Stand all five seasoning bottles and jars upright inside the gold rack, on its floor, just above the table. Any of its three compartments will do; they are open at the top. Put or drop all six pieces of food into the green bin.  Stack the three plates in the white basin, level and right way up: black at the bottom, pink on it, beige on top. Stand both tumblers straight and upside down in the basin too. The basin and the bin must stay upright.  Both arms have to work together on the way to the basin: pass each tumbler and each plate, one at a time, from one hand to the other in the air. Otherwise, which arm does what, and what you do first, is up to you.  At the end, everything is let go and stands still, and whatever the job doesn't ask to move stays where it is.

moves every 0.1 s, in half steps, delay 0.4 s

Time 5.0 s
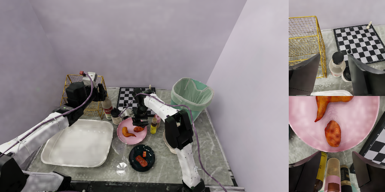C546 R502683364470594487470503595070 L447626392517521596599499483061

R492512479491492501500 L507492504507504498500
R492512479491492501500 L507492504504504499500
R492510479491492501500 L507494504504504499500
R492512479491494501500 L507494504
R492512479491494501500 L507494504
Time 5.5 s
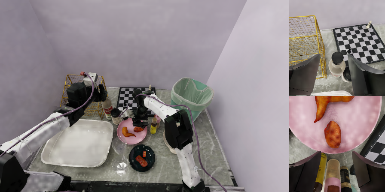C546 R502684364470594487470503595070 L447627392517521596598500482061

R492512479491494501500 L507494504
R492510479491494501500 L507494504
R493510477489494501500 L507494504
R493510477489494501500 L503492503
R493510477489494501500 L502494501
R493510477489494501500 L500496500
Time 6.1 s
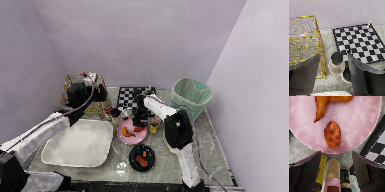C546 R502684364470594487470503595070 L448627392518521596598500482061

R493510477491494501500
R492508479491494501500
R495504484494494500500
R498504487494496500500
R502502488494496500500
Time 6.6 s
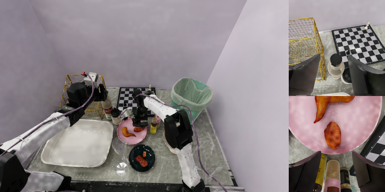C546 R502685364469594486469504595070 L448626392519519596598500480061

R501500490
R501498490
R501498492
R501498492
R501498492
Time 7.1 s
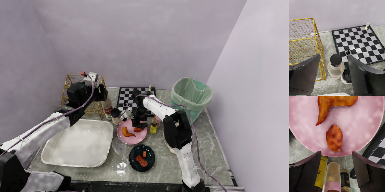C546 R501686363469594484468505594070 L448626392519519596598500480061

R501498492
R496528488 L506524506
R490556484494494498500 L510548514
R490570484494494498500 L511560518
R486568491 L510558520
R488548498 L509534518
R490532505 L506512513505500497500
R492518506504500506500 L505500510507500498500
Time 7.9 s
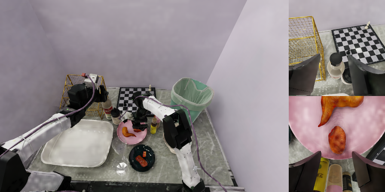C546 R501691360471594480466509594070 L449632393519520596598500480061

R492516504 L506504508
R496512501501500503460 L504506508503500499460
R496512499499500502460 L504508506500500500460
R499510496497500501460 L503506503500500500460
R503510490496500499460 L501504503500500500469
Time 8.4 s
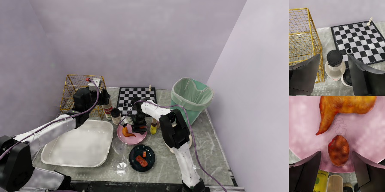C546 R500697360471594480466509593069 L450637395520519596598500480061

R503510490496500499460 L501504503500500500468
R503510490496500499460 L503504503498500499468
R501462492497500501490 L494454504507498498490
R498412493501500504490 L487404506516498495490
R501366498514510502490 L481356506527496488490
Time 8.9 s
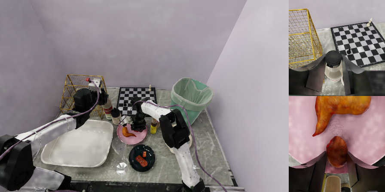C546 R499697361470594482465506594042 L450637395520518596598500480032

R501328504528522503490 L480308504538496481490
R501350504528520505490 L480312504542496480490
R502382507524518504490 L480326502542496482490
R505428510516512501490 L487356496537498485490
R510412516523520501490 L483344494540496480490
R508418515521518501490 L482352496538496479490
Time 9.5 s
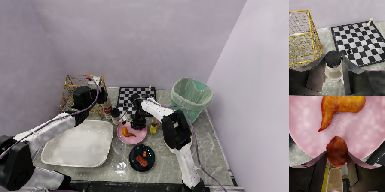C546 R499684360469594487469503595042 L449631396519518596598499481032

R506420515520516502490 L482354496538494479490
R502426513520512504490 L485358495538496481490
R503390518529518507490 L480322491548492476490
R503396518527518507490 L480326491547492478490
R501400517527516507490 L480328491547494478490
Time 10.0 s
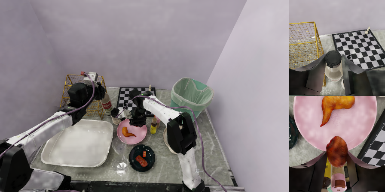C546 R499677360469595493474498597042 L447626396519514597598497482032

R501416515523512507490 L482338492544494481490
R504438514518510504490 L482352492542494482490
R510402516525516506490 L475322486550490474490
R508404515525516506490 L478324484549492474490
R506406515525514506490 L478326484549492474490
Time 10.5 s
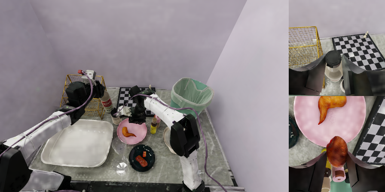C546 R499670361467594501479491597042 L447621396518509598598495482032

R504418512523512507490 L478334484547492478490
R505436510517510506490 L479346487544492481490
R505444510515508505490 L479356487540494481490
R510400514527516509490 L473322479551490473490
R508398513527516509490 L473322479550490474490
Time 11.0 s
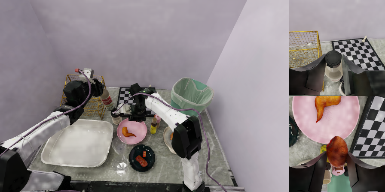C546 R499664361467594507482487598042 L447616396518505598598493483032

R508402513527516509490 L473324479550490474490
R504414512523512507490 L478332478547492478490
R505436510517510506490 L480344479545494479490
R505446510515508505490 L482352479540494480490
R505448510515508505490 L482358479540496481490
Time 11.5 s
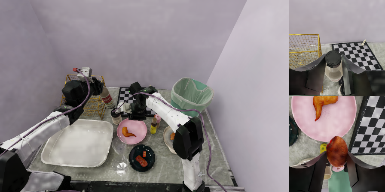C546 R500660362467594511486483597042 L446613396516501599598491484032

R505450510515508505490 L482358479540496481490
R504450512515508505490 L482358479540496481490
R504450512515508505490 L482358479540496481490
R505450510515508505490 L482358479540494481490
R505450510515508505490 L482358479540494481490
R504450512515508505490 L482358479540496481490
R505450510515508505490 L482358479540496481490
R500500500500500500490 L500500500500500500490
hold
L498496499
L497480501505498497490
L497468501509500497490
L500478500507500498490
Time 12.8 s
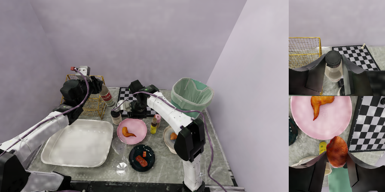C546 R500658362467593513487482597042 L445613396515501599598490485032

L500488500504500499490
L500486500
L500482500507500498490
L499472502509500497490
L501466503510500495490
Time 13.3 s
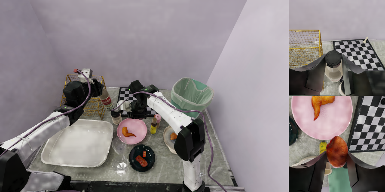C546 R500658362467593513487482597042 L445618396515507599599492486032

L501464503512500496490
L501464503512500496490
L501462503512500496490
L501462503512500496490
L501462503512500496490
